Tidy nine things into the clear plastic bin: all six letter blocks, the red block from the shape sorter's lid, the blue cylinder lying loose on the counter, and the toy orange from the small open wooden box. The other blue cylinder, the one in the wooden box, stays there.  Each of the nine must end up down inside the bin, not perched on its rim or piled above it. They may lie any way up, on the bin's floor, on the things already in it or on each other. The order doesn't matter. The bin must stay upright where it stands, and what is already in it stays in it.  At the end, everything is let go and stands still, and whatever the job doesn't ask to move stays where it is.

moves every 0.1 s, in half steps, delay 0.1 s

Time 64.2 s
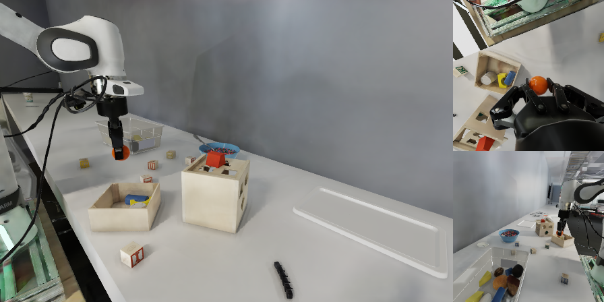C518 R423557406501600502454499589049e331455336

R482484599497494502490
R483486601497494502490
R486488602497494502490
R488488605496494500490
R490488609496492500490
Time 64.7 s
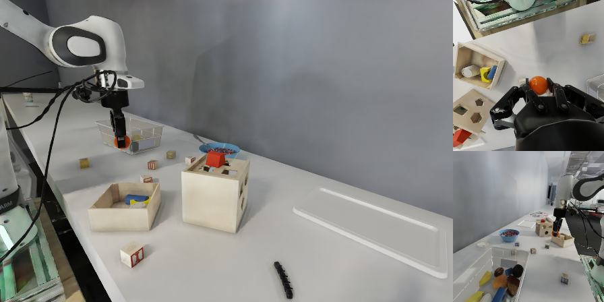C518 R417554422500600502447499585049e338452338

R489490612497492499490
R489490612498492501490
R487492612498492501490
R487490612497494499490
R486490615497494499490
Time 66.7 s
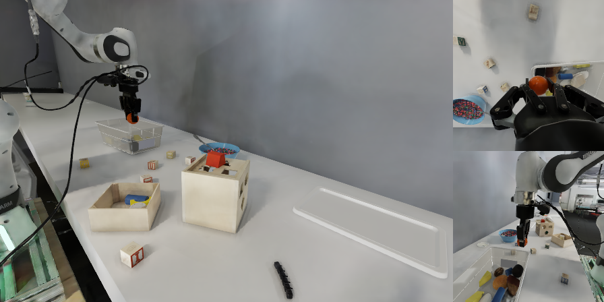C518 R398550493499600500423499564049e363444385

R481540618
R481544618499498498490
R490536593
R490540590
R490542593501500497490
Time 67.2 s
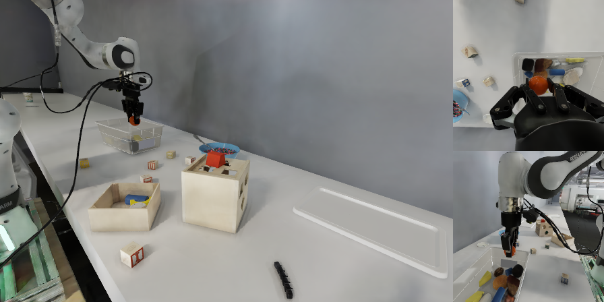C518 R394556507498600499420499561049e367448399

R493534577
R490542581
R489550584
R490562585502504495490
R491570583501504493490
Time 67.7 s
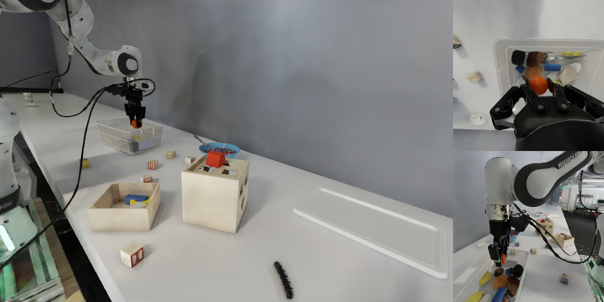C518 R392561517497600500419498559049e369452408

R495560569501504493490
R499558556501504493490
R501550547501504493490
R503544539501504493490
R502540536501502493490
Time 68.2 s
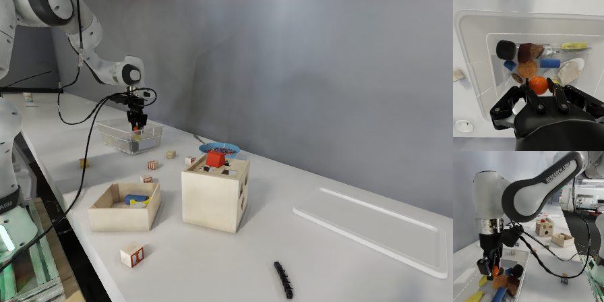C518 R390572525496600499420497559049e371458417

R501534531502502492490
R500530525501502490490
R501526518501502490490
R499526514500504491490
R500526512501504493490
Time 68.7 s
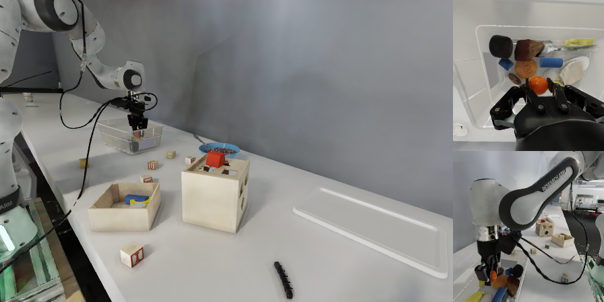C518 R390576526496600499419498559049e371460420

R501526511501504493490
R501522511502504492490
R501518511502504492490
R500514509502504492490
R500512509501502493490
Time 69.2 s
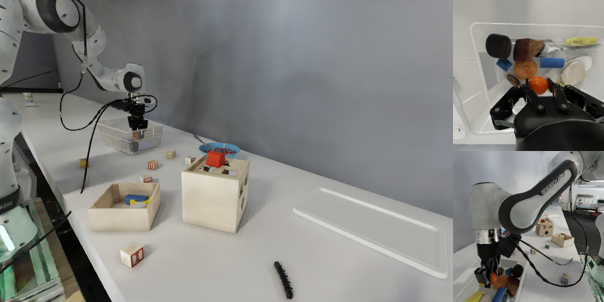C518 R390578527496600499420497559049e371461421

R500512509501502493514
R499510507501502493511
R500508504500502496511
R504504503501502497506
R504502500
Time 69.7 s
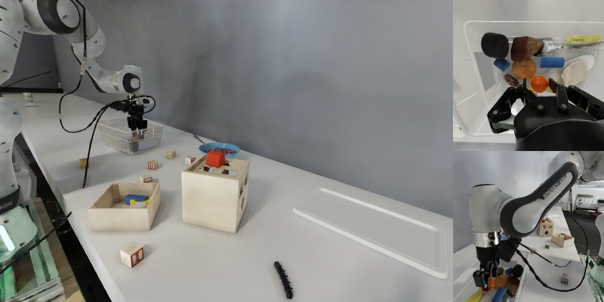C518 R389579528499600500420499560061e371462422

R506500499
R503500498
hold
hold
hold
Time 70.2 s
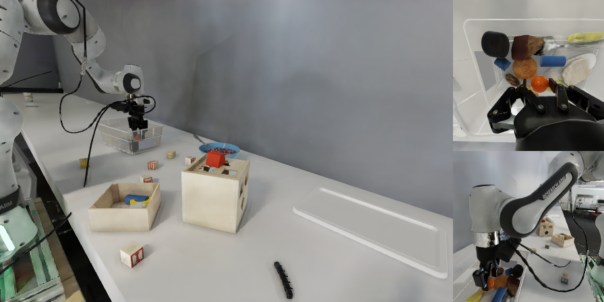C518 R390580528500600500421500561061e370461421

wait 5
R495452487
R493406474
R481376437
R468360401
R469396407
R465424400497502502500
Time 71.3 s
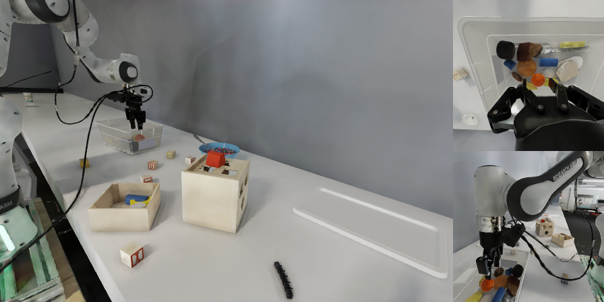C518 R389563522501600501420500560061e368455412

R463450400497504504500
R460466394496508505500
R458468391497510504500
R456470387498512505500
R453472387500514504500
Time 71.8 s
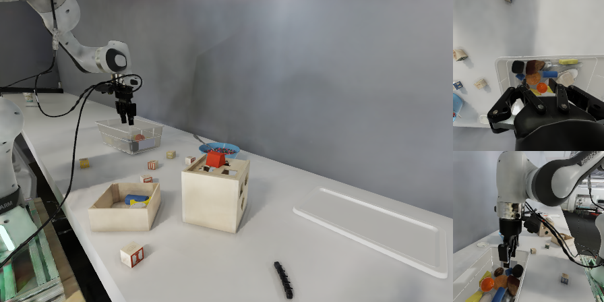C518 R385557506502600500422501563061e364447396

R453480387500514504500
R453488387500514504500
R455498390502516503500
R456506392504516503500
R458512395504516503500
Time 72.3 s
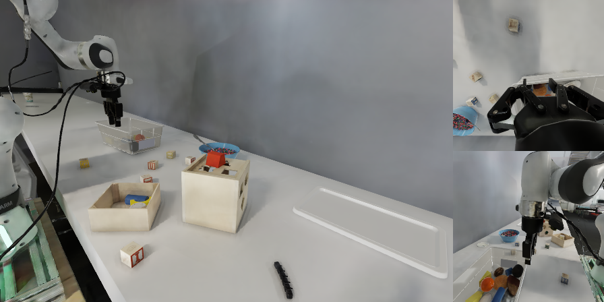C518 R378556488501600498428502569061e359443381

R459516397504516503500
R458520400504516503500
R460524403504514503500
R462526407504514503500
R464528410504514503500
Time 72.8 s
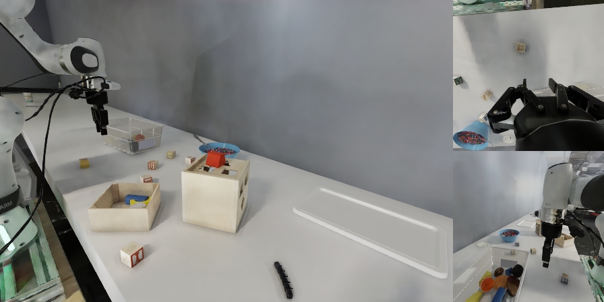C518 R373561472501600498433502574061e356443368

R467530416505512502500
R469530423505510502500
R475520443505508502500
R478518453504508503500
R481516462504506503500
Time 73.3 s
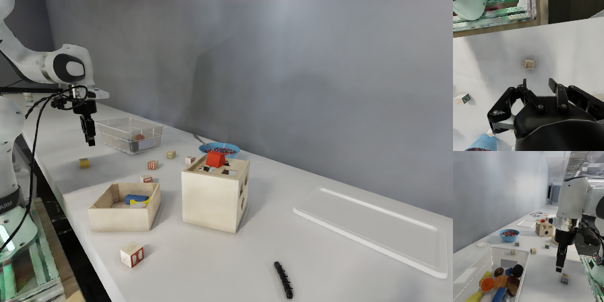C518 R369568458501600499437502578061e353444357

R482516467504506503500
R483516473503506501500
R483512477503506501500
R486508483
R487506484
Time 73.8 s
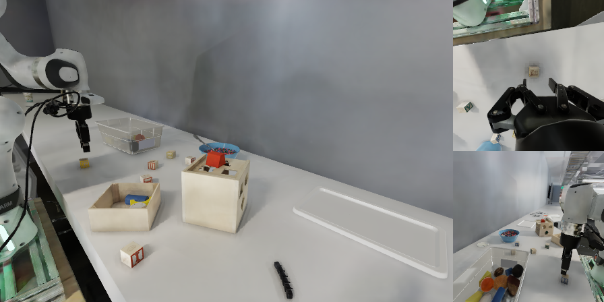C518 R367572453501600499438501579061e353445353

R488506486
R488508486
R487506489
R489502492
R489498497
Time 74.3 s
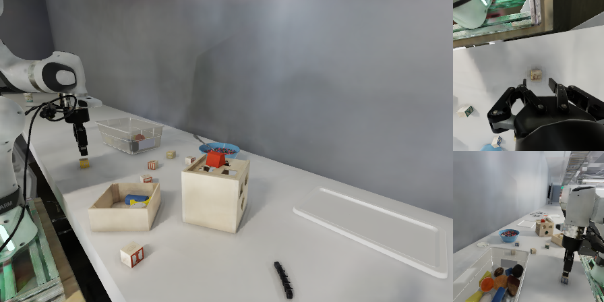C518 R366575450501600499439501579061e352445352

R491494500
R491494500
R491494500
R491494500
R496494500
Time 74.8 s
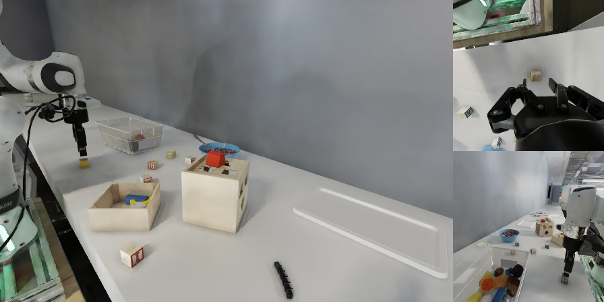C518 R365575450500600500439500579061e352445351

R499496498
hold
hold
R503500498
R504500500
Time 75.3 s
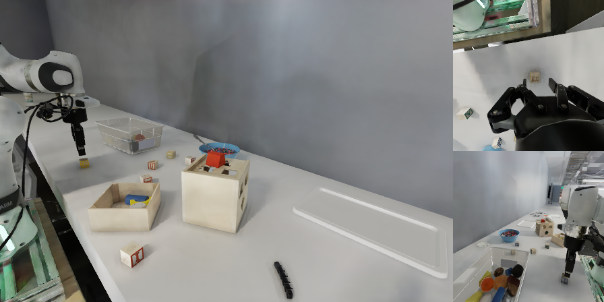C518 R365574450500600501440500580061e352445350

hold
hold
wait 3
R502520503498502501500
R503540505498506501500
R503556510498506501500
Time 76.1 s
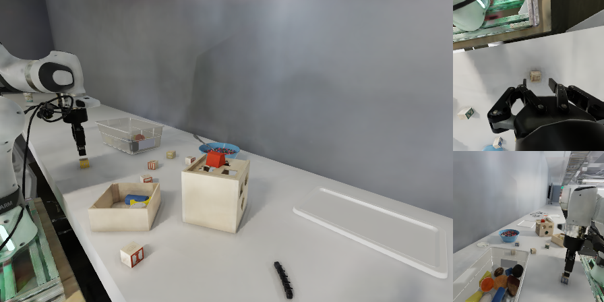C518 R365575450500600500440500580061e352445352

R501568513
R500568512
R499562510
R499548510500502500460
R498534508500502500460
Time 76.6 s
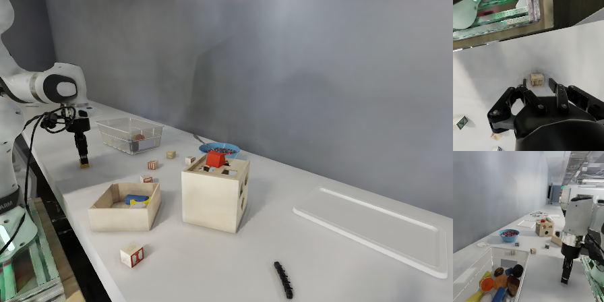C518 R366583451500600500442500581059e353443361

R499524507502502499460
R500516504502502499460
R499510503502500499463
R500506500502500499470
R500486496502500499470
